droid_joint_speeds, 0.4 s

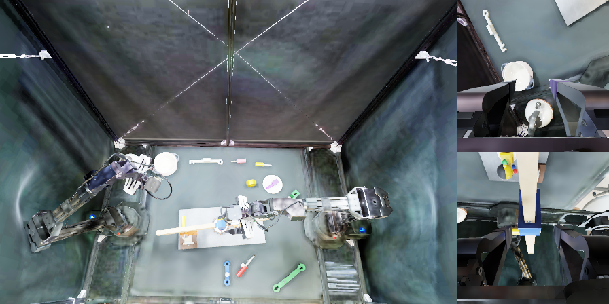R joints 1 -8 14 10 37 -13, -41 4 261, -13 72 -68, -99 -17 1, 49. L joints 39 -41 29 2 83 65, 141 317 265, 24 -25 -94, -85 41 -33, 43. Camera -232 12 1256, 45 -1 -90, 1 -100 2

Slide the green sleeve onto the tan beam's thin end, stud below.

[-0.32, -0.26, 0.08, 0.04, 0.38, 0.21, 0.18, 0.00, 0.00, 0.00, 0.00, 0.00, 0.00, 0.27]
